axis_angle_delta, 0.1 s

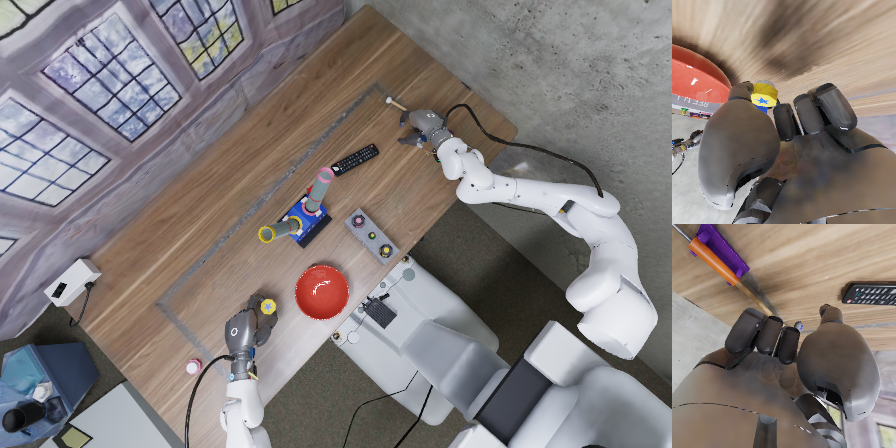R 560 -417 86, 26 13 -96, -54 84 -3, 39, tips -50 -137 237, -47 -186 237, -17 -140 135, 2 -140 134, 18 -144 125. L 493 263 77, -3 -43 -90, 100 -6 0, 39, tips -62 141 229, -62 192 229, -28 144 137, -6 147 132, 11 152 128. Camera 395 82 1123, 11 -13 -98, -74 -68 0

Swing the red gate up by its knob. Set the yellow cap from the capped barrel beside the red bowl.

right position: -1.9 -2.2 -0.6; rotation: 0.01 0.18 -0.98 4.1; gripper: 4.2; thumb: 0.0 0.0 0.0; index: 0.0 0.0 0.0
left position: -1.1 0.2 -2.5; rotation: 0.08 0.98 -0.18 0.9; gripper: 0.0
